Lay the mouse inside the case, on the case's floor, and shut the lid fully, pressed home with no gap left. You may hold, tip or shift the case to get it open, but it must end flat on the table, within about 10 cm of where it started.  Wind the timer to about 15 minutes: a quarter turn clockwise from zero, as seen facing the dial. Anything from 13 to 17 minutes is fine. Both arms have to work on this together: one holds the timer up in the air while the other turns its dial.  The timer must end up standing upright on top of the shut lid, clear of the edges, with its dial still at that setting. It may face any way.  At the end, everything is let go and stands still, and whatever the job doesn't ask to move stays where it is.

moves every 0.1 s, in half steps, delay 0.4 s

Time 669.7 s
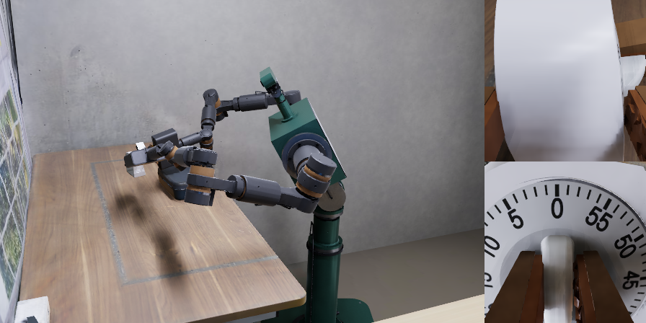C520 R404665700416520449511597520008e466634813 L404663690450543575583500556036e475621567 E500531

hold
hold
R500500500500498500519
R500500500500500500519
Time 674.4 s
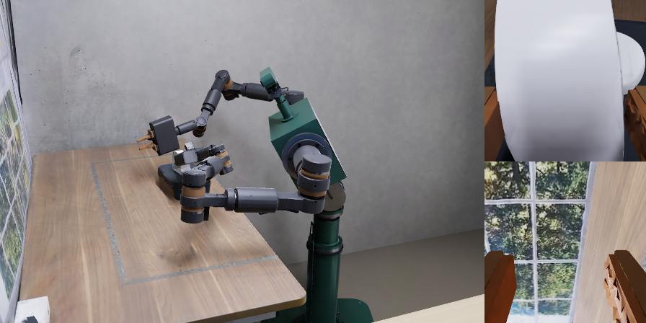C520 R396662734417519448516598511027e479618840 L443671717450541576584500555035e467643585 E500531

L500502498500500500521
L502502500500500500521
L500500500500500500514
hold
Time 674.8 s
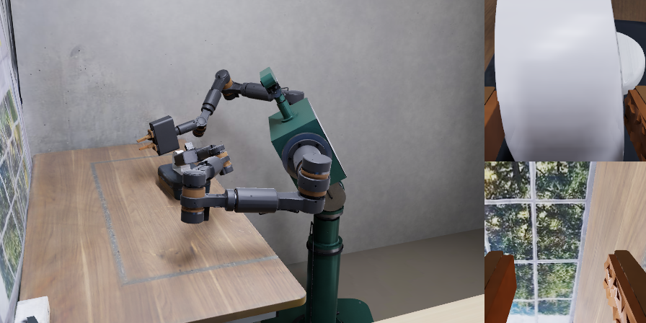C520 R396662734417519448516598511027e479617840 L443671717450541576584500555035e467643585 E500531

hold
hold
hold
L508494490
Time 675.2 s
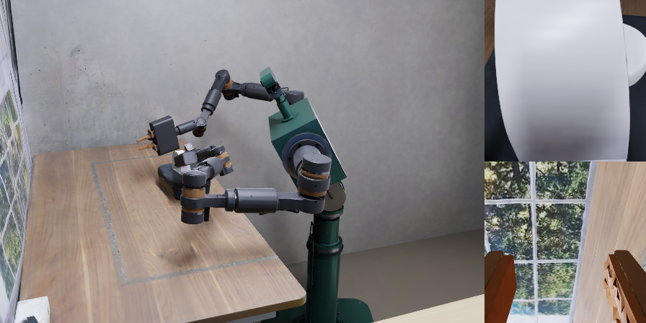C520 R396662734417519448516598511027e479617840 L443672717450542576583500555056e467643585 E500531

L514488480
L522472466
L529460454
L529444452
L529434450
L521448464
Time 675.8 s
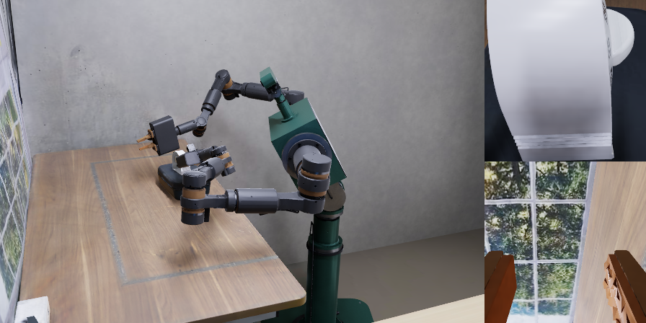C520 R397662734417519448516598511027e479617840 L446671714451542576584499554056e467642582 E500531

L512466480
L504484490
L500494498
hold
